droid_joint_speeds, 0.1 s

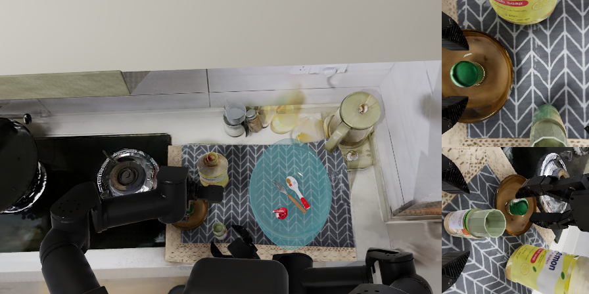R joints -29 -39 99 -105 -46 2 -46, 282 21 64, 65 46 -60, 61 -79 6, 76. L joints -64 33 -102 -98 12 60 -42, 384 145 56, 0 1 -100, -100 9 0, 62. Camera 52 13 1381, 38 1 -92, -3 -100 -2

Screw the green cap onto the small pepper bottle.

[-0.01, 0.13, -0.04, 0.19, -0.02, -0.03, 0.07, 0.27, 0.08, -0.07, -0.01, 0.17, -0.02, -0.09, 0.04, 0.41]
